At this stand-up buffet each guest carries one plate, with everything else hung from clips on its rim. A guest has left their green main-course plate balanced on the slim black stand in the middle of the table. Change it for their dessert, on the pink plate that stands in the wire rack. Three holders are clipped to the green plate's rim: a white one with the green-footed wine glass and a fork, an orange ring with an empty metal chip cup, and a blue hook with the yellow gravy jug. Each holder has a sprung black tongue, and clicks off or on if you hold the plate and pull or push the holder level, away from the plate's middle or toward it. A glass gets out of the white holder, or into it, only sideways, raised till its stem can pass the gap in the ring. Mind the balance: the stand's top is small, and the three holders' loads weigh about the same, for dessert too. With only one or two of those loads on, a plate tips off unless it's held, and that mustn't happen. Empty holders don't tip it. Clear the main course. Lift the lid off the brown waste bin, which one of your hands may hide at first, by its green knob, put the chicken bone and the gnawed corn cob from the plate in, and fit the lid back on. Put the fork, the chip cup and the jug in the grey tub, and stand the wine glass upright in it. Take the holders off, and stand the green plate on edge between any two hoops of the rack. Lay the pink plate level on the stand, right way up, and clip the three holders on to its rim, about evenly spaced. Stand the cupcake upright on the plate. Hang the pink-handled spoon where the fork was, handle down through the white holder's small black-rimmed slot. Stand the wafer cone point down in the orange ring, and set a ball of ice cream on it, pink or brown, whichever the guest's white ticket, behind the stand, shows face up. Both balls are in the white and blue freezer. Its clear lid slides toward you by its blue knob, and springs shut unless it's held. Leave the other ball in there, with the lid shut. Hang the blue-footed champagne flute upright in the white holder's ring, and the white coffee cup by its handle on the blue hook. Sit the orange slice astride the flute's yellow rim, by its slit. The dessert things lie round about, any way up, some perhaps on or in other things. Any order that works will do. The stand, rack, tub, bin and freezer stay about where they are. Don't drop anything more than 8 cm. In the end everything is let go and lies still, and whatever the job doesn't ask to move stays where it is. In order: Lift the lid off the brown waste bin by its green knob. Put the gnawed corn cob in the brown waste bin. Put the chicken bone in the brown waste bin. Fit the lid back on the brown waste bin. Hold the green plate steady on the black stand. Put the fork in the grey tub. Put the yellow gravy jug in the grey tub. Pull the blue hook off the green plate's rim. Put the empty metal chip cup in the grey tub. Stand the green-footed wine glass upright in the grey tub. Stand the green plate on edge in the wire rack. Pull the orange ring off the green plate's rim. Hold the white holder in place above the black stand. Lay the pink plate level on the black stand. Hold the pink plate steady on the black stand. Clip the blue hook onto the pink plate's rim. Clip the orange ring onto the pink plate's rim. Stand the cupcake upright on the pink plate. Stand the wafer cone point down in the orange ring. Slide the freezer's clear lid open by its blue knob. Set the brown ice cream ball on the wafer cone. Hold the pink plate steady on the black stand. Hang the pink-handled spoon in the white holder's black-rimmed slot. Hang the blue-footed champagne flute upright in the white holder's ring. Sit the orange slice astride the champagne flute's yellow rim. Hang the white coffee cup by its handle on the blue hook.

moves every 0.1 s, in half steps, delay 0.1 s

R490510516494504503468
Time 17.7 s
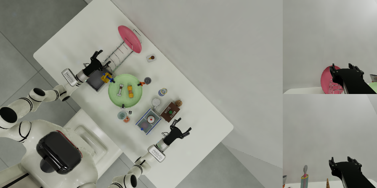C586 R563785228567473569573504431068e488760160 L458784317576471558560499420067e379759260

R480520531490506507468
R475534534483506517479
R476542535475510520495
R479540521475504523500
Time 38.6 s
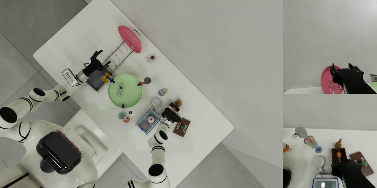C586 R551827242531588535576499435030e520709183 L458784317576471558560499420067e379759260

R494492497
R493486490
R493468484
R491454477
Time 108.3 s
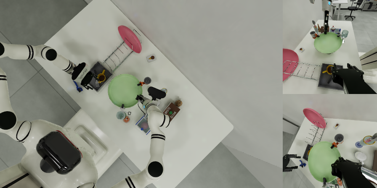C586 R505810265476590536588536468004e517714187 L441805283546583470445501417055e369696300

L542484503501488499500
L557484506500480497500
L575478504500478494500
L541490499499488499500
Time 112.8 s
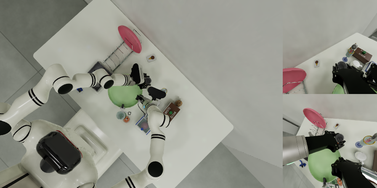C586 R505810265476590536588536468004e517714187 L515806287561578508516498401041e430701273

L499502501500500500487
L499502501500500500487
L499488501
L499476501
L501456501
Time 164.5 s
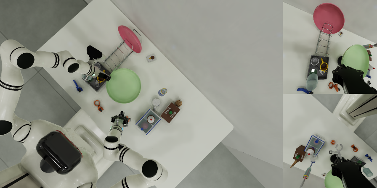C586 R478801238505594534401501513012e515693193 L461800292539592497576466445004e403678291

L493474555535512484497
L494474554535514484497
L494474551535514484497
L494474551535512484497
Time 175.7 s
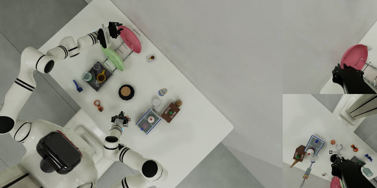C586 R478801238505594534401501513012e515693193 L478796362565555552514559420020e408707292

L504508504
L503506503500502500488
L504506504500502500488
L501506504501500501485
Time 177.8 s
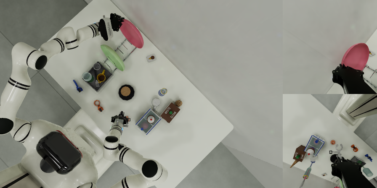C586 R478801238505594534401501513012e515693193 L482778366565556551513559420004e406693293

L513450518
L510458516
L507468513
L504482507
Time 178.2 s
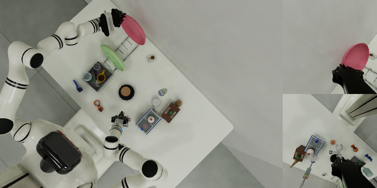C586 R478801238505594534401501513012e515693193 L484771368565556552513559420004e405690293

L503488506
L501492504
L501492504
L501492504
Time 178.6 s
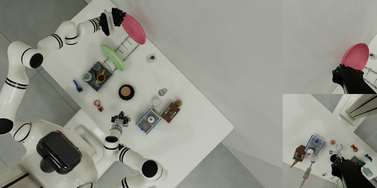C586 R478801238505594534401501513012e515693193 L485770368565556552513559420004e405689293

L501492504
L500494503
hold
hold
hold
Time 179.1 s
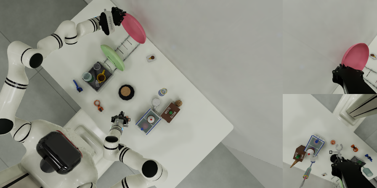C586 R478801238505594534401501513012e515693193 L485769369565555552513559421004e404688293

hold
L497494486493496501497
L493486473487492501497
L491474455482488504497
L484468445475482506497
L491472460483490503497
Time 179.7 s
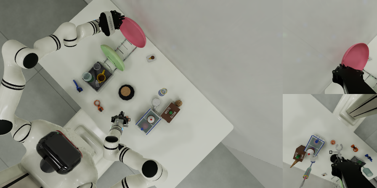C586 R478801238505594534401501513012e515693193 L482766361560563550519550415004e403681292

L487474462480488503497
L474482449469480506497
L484484459477486503497
L489488458480486503497
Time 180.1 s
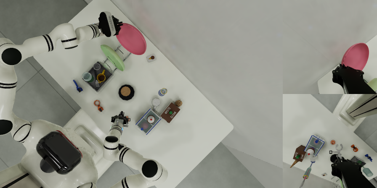C586 R478801238505594534401501513012e515693193 L480761352553572545525537411004e395675292

L482496442473480507497
L486502429469480506497
L484514434470480504497
L480532438470482507497
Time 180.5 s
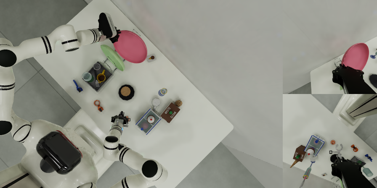C586 R478801238505594534401501513012e515693193 L477761340545581537537521409004e395671291

L484538439470482507497
L490530459480488503497
L489534460482490504497
L486542449475484506497
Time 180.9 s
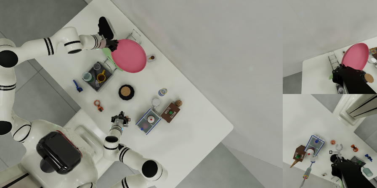C586 R478801238505594534401501513012e515693193 L474767330538588527547506412004e397671290

L490534456480488506497
L489534458482488504497
L487540451476484504497
L487536459479488504497
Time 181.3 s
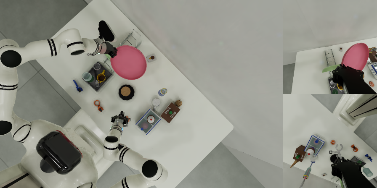C586 R478801238505594534401501513012e515693193 L471775319533593514557493418004e399674291

L487536459479488504497
L487540451475484506497
L487536456480488506497
L489536458480488503497
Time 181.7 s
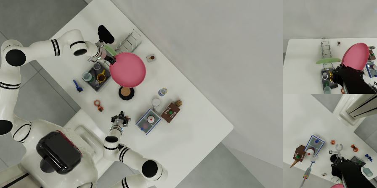C586 R478801238505594534401501513012e515693193 L469781311529596503565483426004e400678292

L487542448476484504497
L487536456480488506497
L490534456479488504497
L489540449473482504497
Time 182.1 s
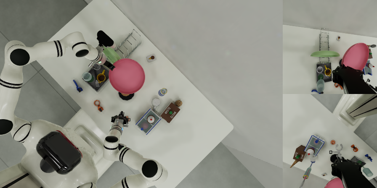C586 R478801238505594534401501513012e515693193 L467787303527596493571475434004e400682293

L484536456480488506497
L487534456480488506497
L490536451476484504497
L486534458479488504497
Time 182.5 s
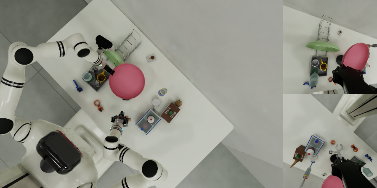C586 R478801238505594534401501513012e515693193 L465794294526595481578468447004e401687295

L489528463482490504497
L491526466483490503497
L490526465484492504497
L493522473489492503497
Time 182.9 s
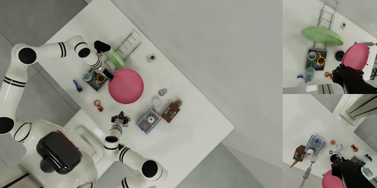C586 R478801238505594534401501513012e515693193 L463799287525593471583464457004e400693296

L497516477490494501497
L497510486493496501497
L497510489494498500497
L496510487494496500497
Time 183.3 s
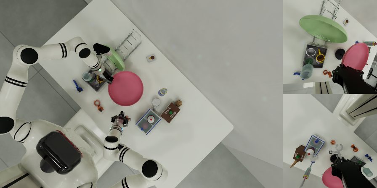C586 R478801238505594534401501513012e515693193 L462802283525591467585463462004e400696296

L496512484493496501497
L497512483493496501497
L496512484493496501497
L497508489
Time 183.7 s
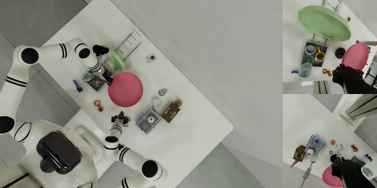C586 R478801238505594534401501513012e515693193 L461804281526590464586462467004e399698296

L499504493
L500502494
L500502494
L499502496
L500502497
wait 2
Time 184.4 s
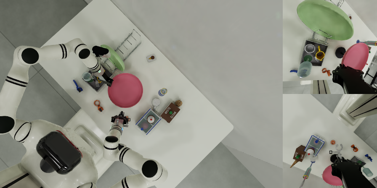C586 R478801238505594534401501513012e515693193 L461804280526589463586462467004e399699296

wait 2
R497502503500502500490 L499506499
R494504503500506500490 L496512499
R486508506500510500490 L496520499
R484510507501510499490 L497522500
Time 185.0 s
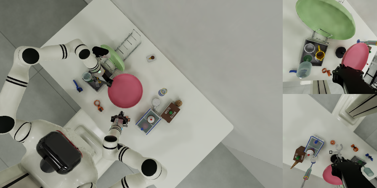C586 R477801238506594534401500517012e514695194 L461806280526589463586462468004e399700296

R486506506501508499490 L499518501
R487506504500508500490 L500512503
R487506504501508501490 L500508503
R486508503501508501490 L499506501
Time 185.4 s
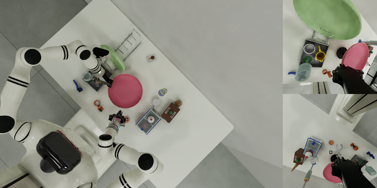C586 R475803239509593534403500525012e511698198 L461809280526589463586462468004e400702296

R490506501500506500490 L499504501
R492506503500506500490
R493504504501506499490
R494502503
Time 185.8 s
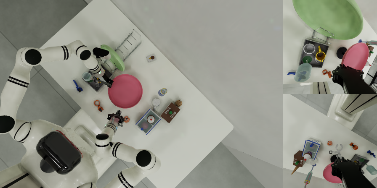C586 R473804240511593534404500529012e510700200 L461809279526589463586462468004e400703296

hold
hold
hold
R503502508
R507504516
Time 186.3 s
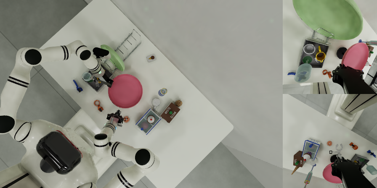C586 R473804240511593534404501530012e509701201 L461809280526589463586462467004e400703296

R507504518
R506500520
R507498521
R507498521
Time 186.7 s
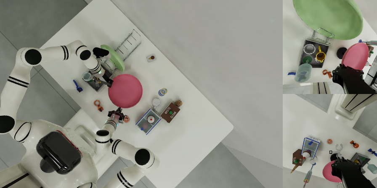C586 R474805244511593534404501529012e509701201 L461809280526589463586462467004e400703296

R506500511
R504500510
R504500513
R506498514
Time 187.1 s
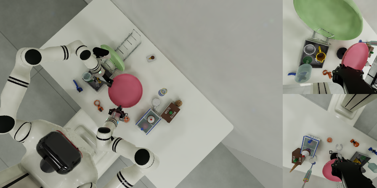C586 R475805247511593534404501529012e508700202 L461809280526589464586462467004e400703296

R504498513
R504498513
R501500501
R499500496
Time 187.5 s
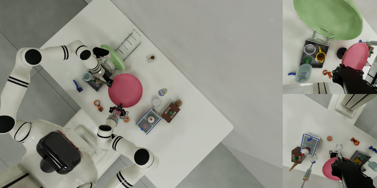C586 R476805249511593535404501529012e508700202 L461809280526589464586462467004e400703296

R499500496
hold
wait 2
R501500499499502499514
R501500499499502499511
